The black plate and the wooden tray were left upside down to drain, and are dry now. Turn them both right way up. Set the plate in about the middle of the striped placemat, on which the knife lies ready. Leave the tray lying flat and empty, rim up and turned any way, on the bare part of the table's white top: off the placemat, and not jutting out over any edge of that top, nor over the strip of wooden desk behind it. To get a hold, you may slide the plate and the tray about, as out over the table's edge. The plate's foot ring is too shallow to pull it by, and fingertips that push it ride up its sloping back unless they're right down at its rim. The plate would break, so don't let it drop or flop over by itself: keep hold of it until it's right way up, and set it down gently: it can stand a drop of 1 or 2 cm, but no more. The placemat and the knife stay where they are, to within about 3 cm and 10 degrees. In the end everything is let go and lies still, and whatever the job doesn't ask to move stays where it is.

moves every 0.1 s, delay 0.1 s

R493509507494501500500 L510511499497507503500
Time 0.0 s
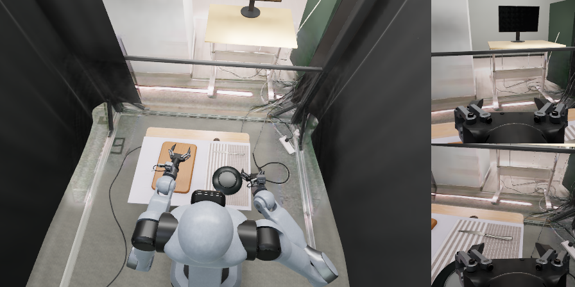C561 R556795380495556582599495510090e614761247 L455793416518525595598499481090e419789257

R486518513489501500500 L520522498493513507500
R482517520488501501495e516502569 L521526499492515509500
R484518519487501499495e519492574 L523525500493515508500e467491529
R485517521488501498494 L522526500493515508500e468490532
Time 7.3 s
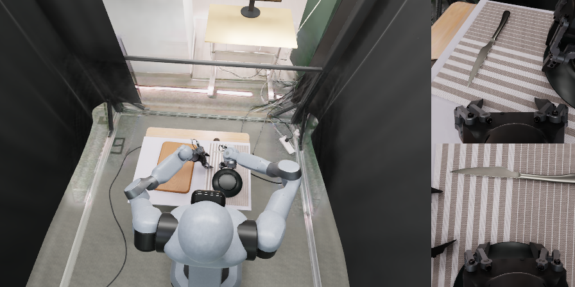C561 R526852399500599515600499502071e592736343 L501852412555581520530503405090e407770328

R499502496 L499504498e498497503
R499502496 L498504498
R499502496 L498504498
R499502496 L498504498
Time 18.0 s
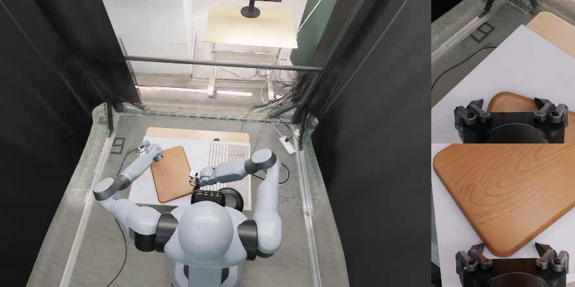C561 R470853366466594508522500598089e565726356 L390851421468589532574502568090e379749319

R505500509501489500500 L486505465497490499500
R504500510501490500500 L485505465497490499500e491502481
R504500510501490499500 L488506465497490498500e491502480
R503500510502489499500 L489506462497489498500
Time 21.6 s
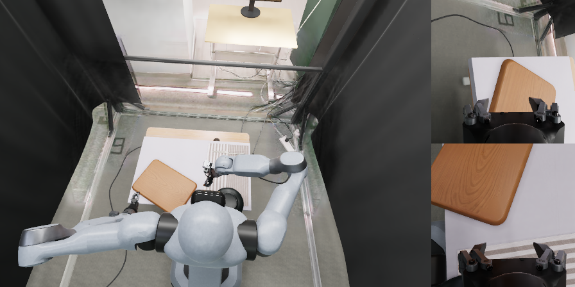C561 R489829371464593510521498598084e594718346 L388831341492575565515436575071e359698264

R518492490500518503494 L516503476515503494494
R518493489500518504494 L517505477515504494500
R516493487500518505495 L517506477515504495500
R516494486500518505500e518493484 L517508476515504495500e517538439
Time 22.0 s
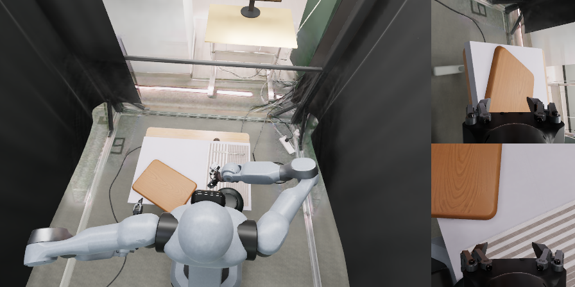C561 R498826368464591521548499588079e604718339 L395830334502556583513418555065e359707261

R515494486500518505500e515489487 L517508477516504494500e528541419
R519495487501518504500 L512509479517502495500
R518496486501518504500 L513508481517502495494
R517497483500518505500 L516510479516503495494e541546453
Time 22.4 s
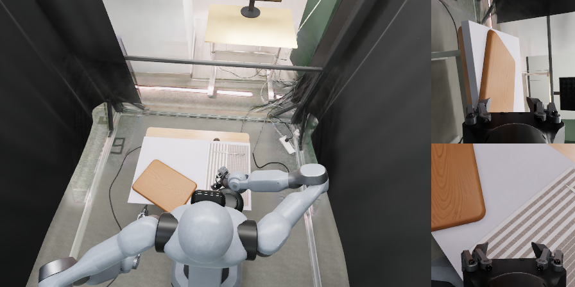C561 R507823364466588534573502568078e614718330 L405831325512529595508404528063e372726235

R515496484500517506495 L515512479516503495494e547547457
R515497484500517507495 L511513480516502496500
R514498483501517508494 L508521486512501498500
R513499484501515507500 L507529490506501498500e538541491
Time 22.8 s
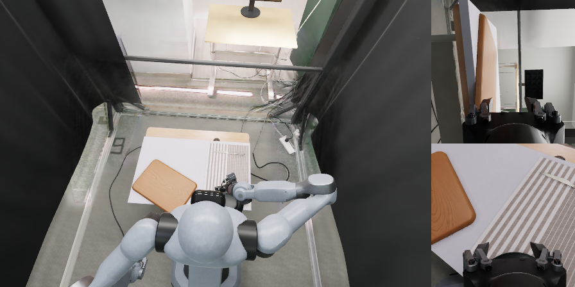C561 R513821360468584543586508550073e620721321 L412834318517507598503400507057e386742224

R507501487500509505500 L503521494503501499500
R504500491500506504500 L497517499
R505500493500505503500 L499517500e522516495
R504501494500504503500 L502516499e526516492
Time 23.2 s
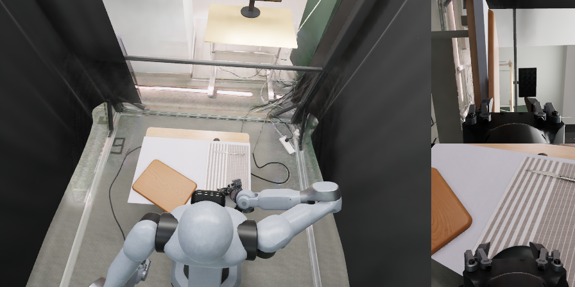C561 R517821356468581549592514537071e624724313 L415843316520502598501400502057e397754222

R503501495500504503500 L496513499
R502501495500503502500 L497510500
R502500496500503502500 L500509500e518509496
R502500496500503502500 L501509499e522510493
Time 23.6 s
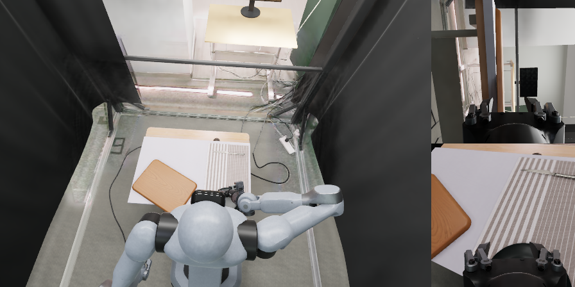C561 R518821355468580551593517533071e625724311 L414847316519502598501400502057e403759221

R502501496500502501500 L496508499
R502501496500502501500 L497508500
R501501498e502504493 L500506499e515507497
R500501498e502503495 L501503499e514504495
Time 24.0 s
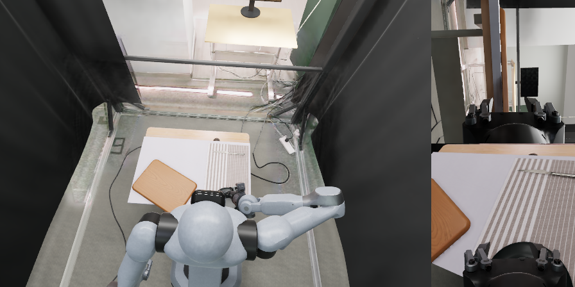C561 R519821354468579552594518530071e626725309 L414850316519502598501400502057e409762220

L496501499
L498501499
hold
hold
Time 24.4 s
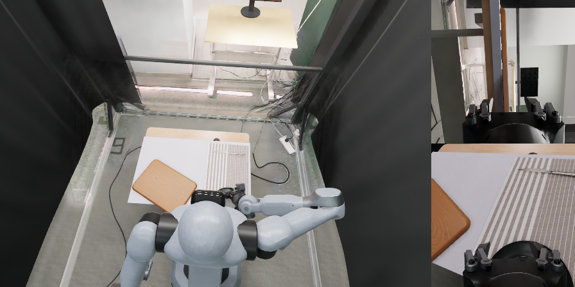C561 R519821353468579552594519529071e627726307 L414850316518503598501400502057e411761218

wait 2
R504500496501505504500 L500485501499503504500
R507500491502509507500 L500470503499505509500
R508503485501509508500 L499461504500506511500e490465478
R507502483502510510495 L503462510500508512500e491466482
R510503482502512511495 L501463515500508514500
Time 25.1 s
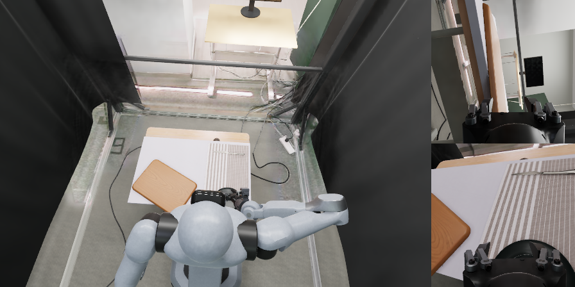C561 R521820351467573559594528519070e629727301 L415840318525508596514401505057e408752213

R506505484500508507500 L500473512500505509500
R507504485501508508500 L502483519500506509500
R508502485504512512500 L504490528499509514500
R513507479503514512500 L502487537500510516507
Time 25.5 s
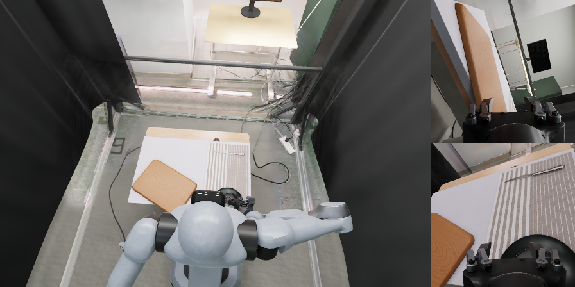C561 R525820345466564569590544504066e631729292 L415832327534517592534406504057e401743212

R511507478502513513500e502512474 L504489536500509515507
R508507485501507507500e502508476 L504492522500506509505
R509507487501507507494 L503492523500506509505
R508503487504510512494 L503496529499508513500
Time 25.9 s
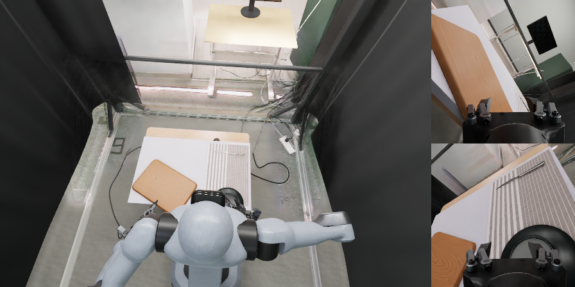C561 R528821339466556576581558494065e632733281 L416830337540526588551414502064e393741216

R509507487501507507500 L502492523501506509500
R511506487502508509500e495508442 L504493525501506509505
R511506483504510513500 L504498530499508513505
R511508486502508508500e489507445 L504492525501506508500
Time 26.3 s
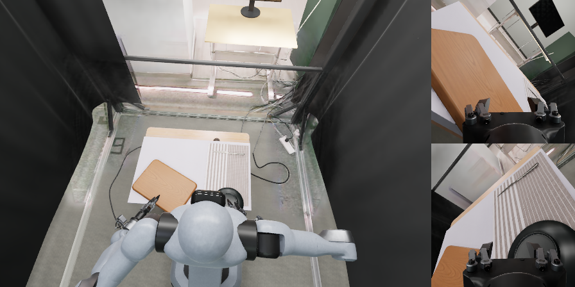C561 R529821335466549580573568489061e631736266 L416829346543533584563422498069e388740221

R513511483502508510500e485505444 L504494524500506508505
R510510482504509514500 L504500529498508513500
R510511486502506507500 L504493525501506509500
R508511486503504508500 L504496524501506509500
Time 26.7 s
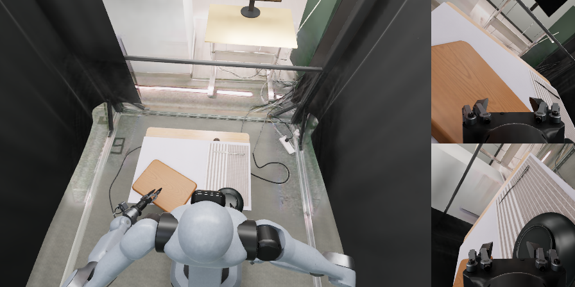C561 R532825328468540586559580485061e625739244 L417827359546541579574433492074e380740230

R506508485505505514500e481508465 L503504529498508513500
R506513485502504508500e483505469 L504496525500506508500
R507512486503504508500 L506498523500506509505
R505510483506504514500 L505506528498508513505
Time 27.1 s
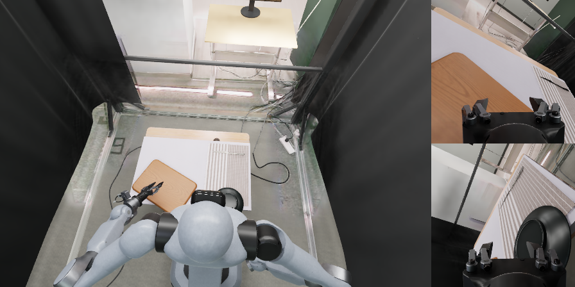C561 R534826324467529590545589487061e619741234 L418829367545550574582444487075e375740238

R505513485502502509500e478507472 L505497525501507508500
R506513486502502509500e474508470 L504501523500506509500
R508510484506505514500 L503510527498508513500
R506513485503503509500 L504501524501506508500
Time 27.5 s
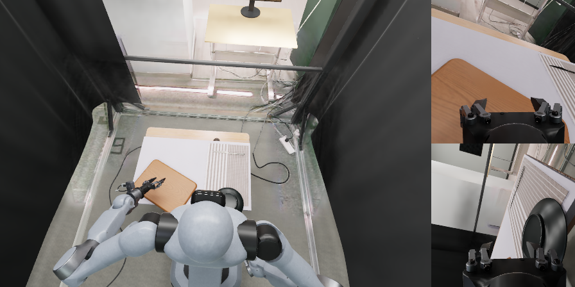C561 R534828318466516593526596493061e611746224 L419831377544559568588457480079e370742248

R505515485503502508500 L503504523500506509505
R505511485506503514500 L503512527498508513505
R504513487502503509500 L502502526500506509500
R503521491501502505500e479517494 L502505524500505509500e505518520
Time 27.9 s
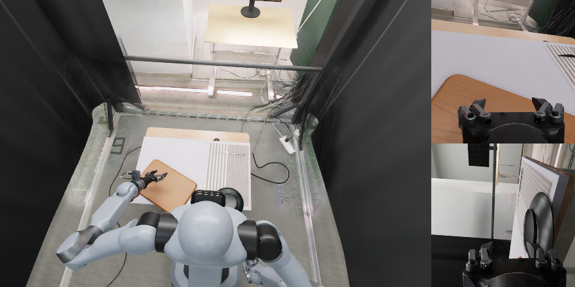C561 R536832312468505595510599498061e602753219 L420833387541566563591471471083e367744261

R501526492503501507500e471525496 L503512527498508513500e509526526
R502523494502501504500 L504504525500505508500
R503525498 L503502523500504507500
R501527500 L503509519499505509500
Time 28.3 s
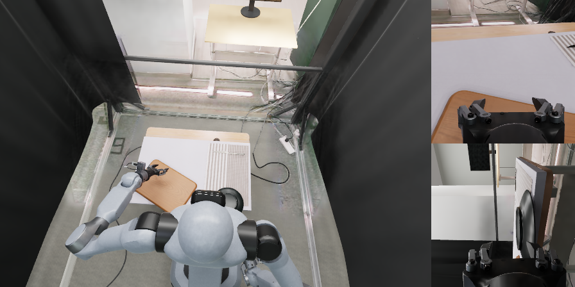C561 R536841309469500595502600500061e593760218 L420837397536573559592484464083e369751270

R499528500 L504504522500505508500e513522518
R500521499 L503504515499504505500e515523510
R500510499e489505497 L504503514500503503506
R500503499e492500494 L500502515500503505506
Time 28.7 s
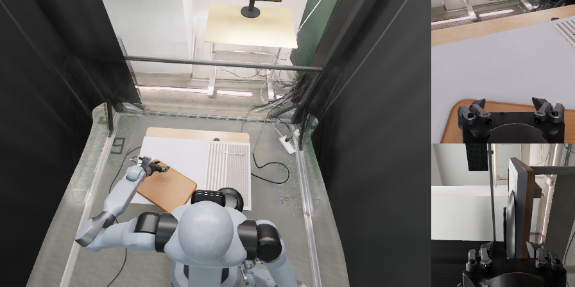C561 R536849310469500595502600501061e588767221 L421839403531577555590493458084e373758277

R502502499 L503503511499503504500
R502502499 L503503510500502503500e513517506
L502503508500502503500e516520502
L503501508500501502500
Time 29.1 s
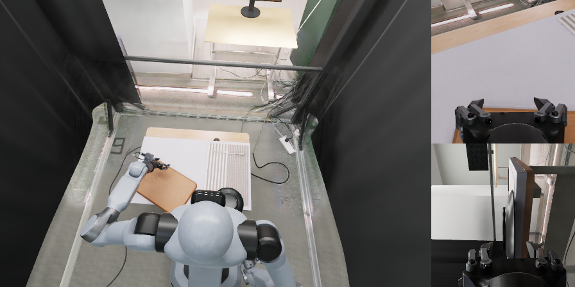C561 R536850310469500595503600501061e586767220 L421842407528580553589499454089e376762282

L501499510500501502500
L502502508500502502500
Re494499494 L502503504e505506505
Re494499494 L502501502e505506501
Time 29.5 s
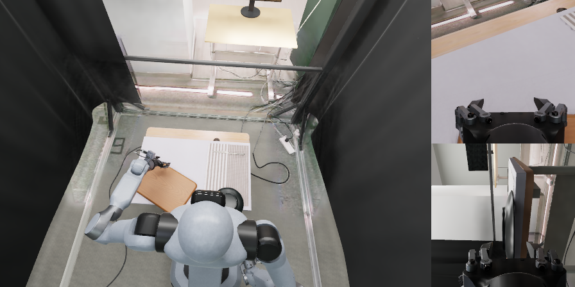C561 R536850309469500595502600501061e586767219 L421842411526581553588503452089e378764284

L502500501
hold
hold
hold
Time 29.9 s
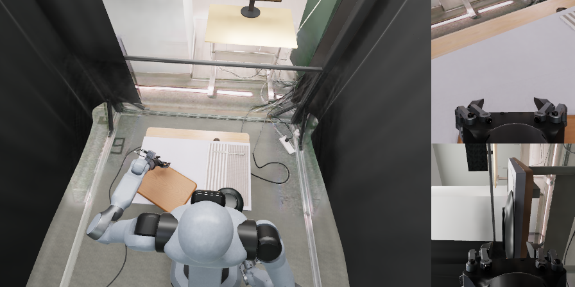C561 R536850309469500595502600500061e585767219 L421842411527581553588502452089e379766284

R496500511500500500493 L501515499
R492500521500500500493 L500530499
R494496519501500500495 L501525497e517518498
R494496519501500500495 L500516498e518518496
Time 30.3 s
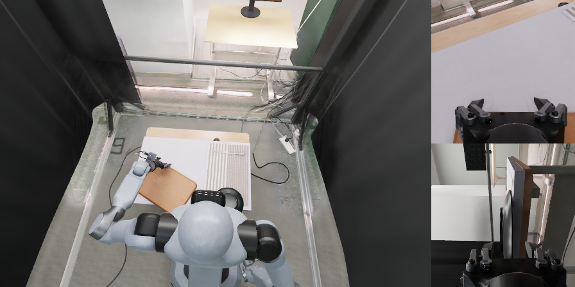C561 R535850314469501595503600500055e585768219 L421848411527581553588503452089e381768284

R492498523 L499512501
R493496522501500501487 L495510494
R494496515501500501489e492505501 L493504488e507507487
R496499508500500500467e493503498 L487500484500497501500e508508478
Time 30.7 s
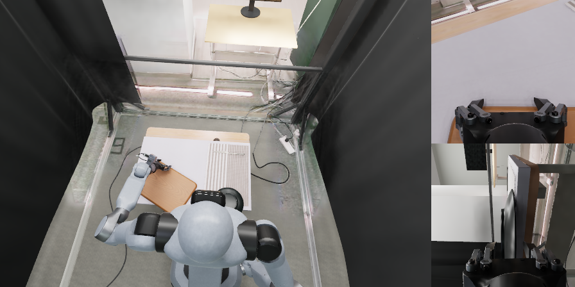C561 R532850322469501595503600500043e584770221 L420852409527581553587503452089e385772281

R499498505501501500472 L482500482499493500500
R499499502501500500477 L477502478499491500500
R499500502500500500489 L474502475500489500500
R499500502500500500481 L475503472499489500500
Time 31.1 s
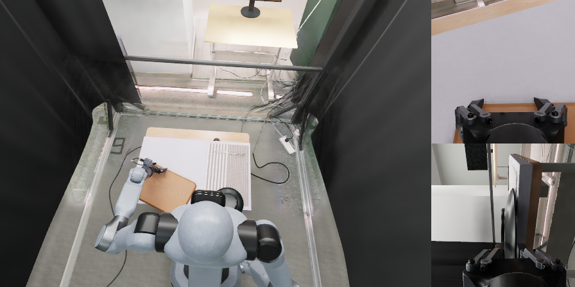C561 R531850323469500595503600501020e583770221 L411852402520580556593503463089e388774271

R499501502499500500481 L477503471499490500500
R499488503500500500481 L483502478499492500500
R499475503 L490502484499495500500
R499467504500500500482 L497478496
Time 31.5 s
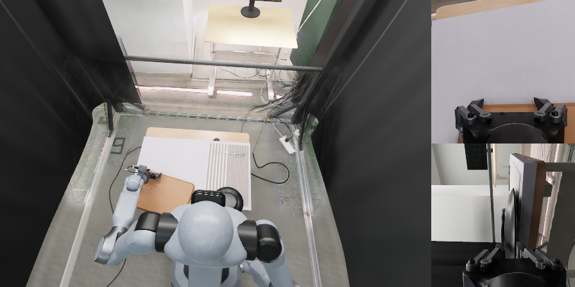C561 R531845324469501595503600500016e585768220 L404852393513581557597503474089e386770262

R498465505500500501485 L501455504e444445513
R498465505500500501488 L501465506501502502500
R499470504500500500491 L504492499500503502500
R499476503500500500493e504487491 L505506494e490487504
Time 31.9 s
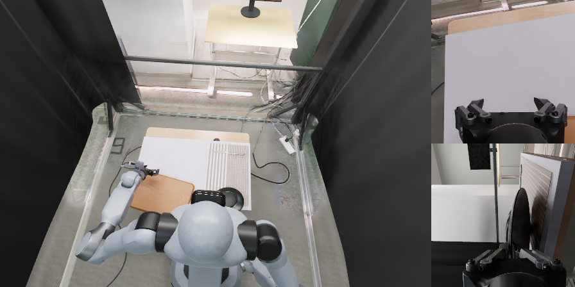C561 R531833326469502595503600499007e590761216 L403841394513581558597503475089e375759264

R499477503501500501494e501490492 L502501498e487484506
R499478504502501501494
R498481504 L502502498
R498483504
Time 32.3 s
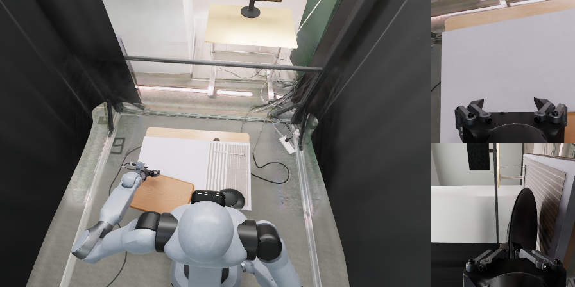C561 R530828326470503595503600498007e591756213 L404841394513581557597503474089e373756266

R499485503 Le489484507
R499486503 Le487482508
R499486503
R499485503
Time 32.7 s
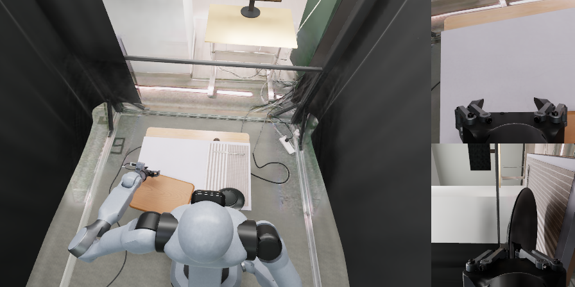C561 R530825326470503595503600498007e592755213 L404841394513581557597503474089e371753267

R499487503
R499490503 Le494490505
R500493502 Le494491504
R500494502
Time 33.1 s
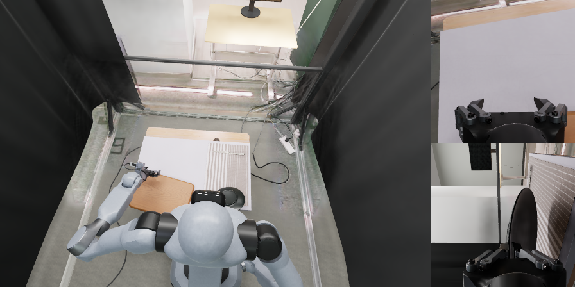C561 R530823327470503595503600498007e593753212 L404841394513581557597502474089e370752268

R500494502
R500494502
R499495502
R499497501
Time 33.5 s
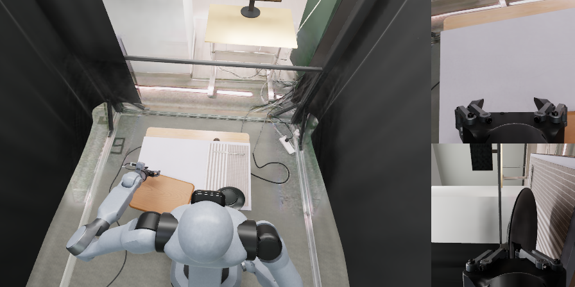C561 R530822327470502595503600499007e593753212 L404841394513581557597503474089e369752268

R500498501
hold
hold
hold
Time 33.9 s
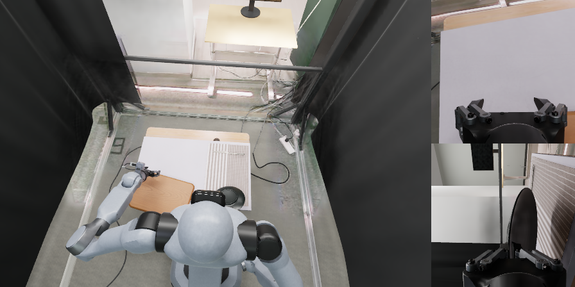C561 R530821327470501595503600499007e595752213 L404841394513581557597503474089e369751267

R501492509495494497494 L501494488502496492500
R503485519490489493494 L502489477503493485500
R506477525490487492494 L500490469502492483493
R503476524489487493494 L500489470502492483493e498478467
R502477523489488493494 L499489470503492483492e499478467
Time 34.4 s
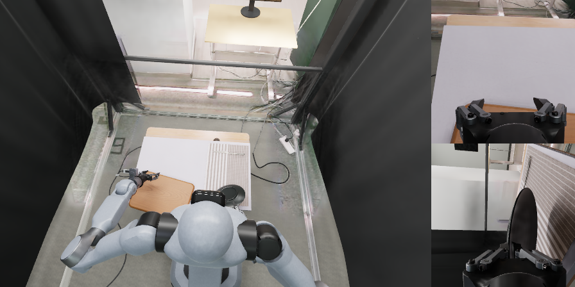C561 R532817334457519588514598486007e609742221 L405836386524574563597483484086e370747256

R502476523489488493494 L499490469502493484495
R502478523489487492494 L500490468502492484494
R502478523490486492494 L500488471503491484495
R503480524490487491494 L500489470503491483493
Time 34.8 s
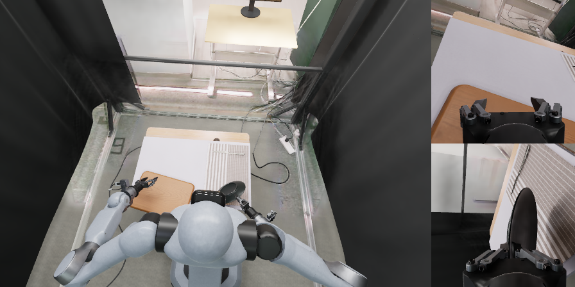C561 R534809344444541572530591471007e627725240 L406830373535562570590457494077e374742240

R503483524490487490494e520466544 L499489470503492483495
R503484523491487490494e512476534 L498493469502492483494
R505486524492488489494 L497495469502491483500
R507488526493488488494 L497498468502491483494
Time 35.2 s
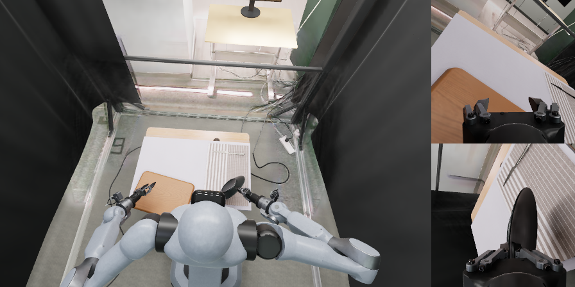C561 R534804352440558555547581465007e634713256 L407826363540550577578437500071e381741229

R507489527494487488494 L498500467502492483495
R510492528494488487494 L498502467502492483495
R510494528494488486494 L498505466502491483500
R510496528494488486494 L498507464502491483500
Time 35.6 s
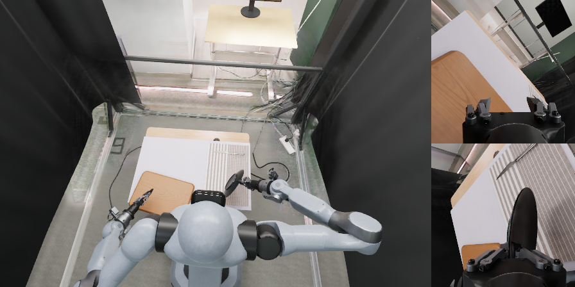C561 R536800361443575534568566469007e634698282 L406825349542533585556417504064e391742219

R511497529495488486494 L499509464502492483500e517502487
R512497528496488486494 L498512464501492483500
R511497527497488486494 L499514463501492483500
R509497525498488486494 L500514463502491483494
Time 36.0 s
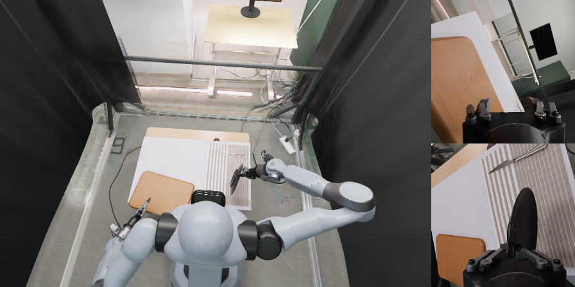C561 R538799370454587517585549480007e626684303 L406827335538518590533406505064e398744214

R508498523498488486494e478484536 L500514464502491483494
R507499519499488487494e479488531 L500515465502492483494
R505499518501488488494 L499516467502492484500
R505500514502487487494 L500525476501494488500
